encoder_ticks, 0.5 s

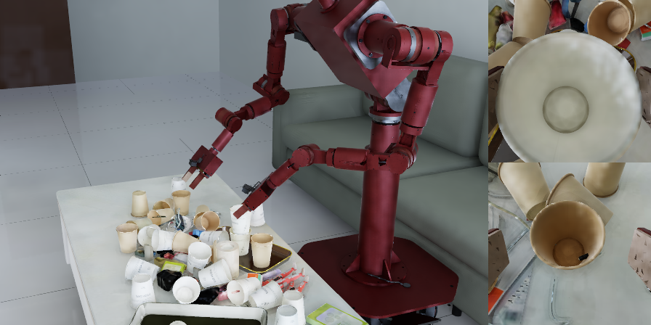R joints -57 67 71 -94 4 38 23, 450 -326 126, 69 6 -72, 9 -100 0, 74. L joints 44 100 -43 -74 10 42 -12, 373 52 162, 52 -45 -73, -64 -77 1, 71. Camera 964 1673 955, -33 -88 -34, -94 35 0
1403,2811,2858,980,2091,2482,2306,74,2549,3187,1554,1208,2161,2527,1912,71

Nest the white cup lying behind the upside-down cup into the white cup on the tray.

1402,2808,2858,984,2092,2475,2306,74,2536,3175,1581,1272,2179,2468,1855,70
